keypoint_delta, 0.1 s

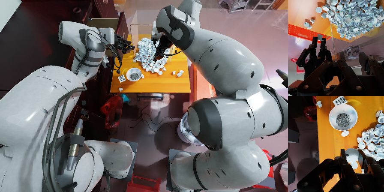R 28 632 516, -45 89 -9, 12 15 98, 30. L -111 532 527, 61 67 43, -54 -5 84, 36. Camera 845, -6 92 38, 100 7 0

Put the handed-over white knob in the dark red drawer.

R486466485467479523457472463 L530546456541477481516485480
